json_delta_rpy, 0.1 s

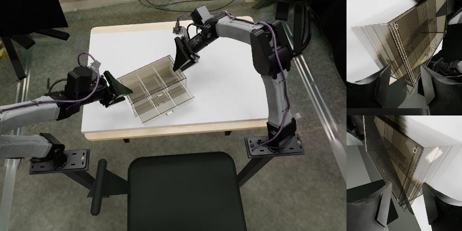R 315 -62 103, -22 82 -53, 45 -40 -80, 56. L 211 146 102, 54 -66 -52, -2 -62 78, 55. Camera -303 -6 921, 45 -2 -89, -7 -100 -1

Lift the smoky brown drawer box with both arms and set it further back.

{"right": {"rotation": {"roll": -0.1, "pitch": 0.0, "yaw": 0.0}, "grip": 0.63}, "left": {"position": {"x": -0.4, "y": -0.4, "z": 0.0}, "grip": 0.62}}
